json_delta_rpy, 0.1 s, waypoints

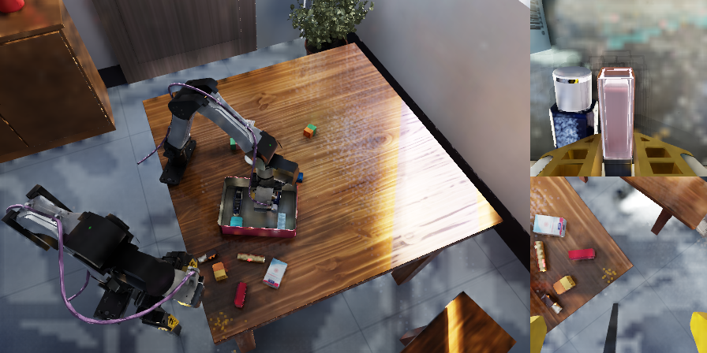R 273 -277 311, 46 0 -89, -1 -100 -1, 93. L 348 155 31, 4 -5 -100, -99 -15 -3, 16. Camera 495 -430 1084, -14 53 -84, 97 24 -1

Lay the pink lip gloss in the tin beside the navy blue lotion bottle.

{"right": {"position": {"x": -0.1, "y": 0.1, "z": 0.2}}, "left": {"position": {"x": 19.7, "y": 5.8, "z": -6.2}, "rotation": {"roll": -1.6, "pitch": 2.2, "yaw": 0.3}, "grip": 0.12}}
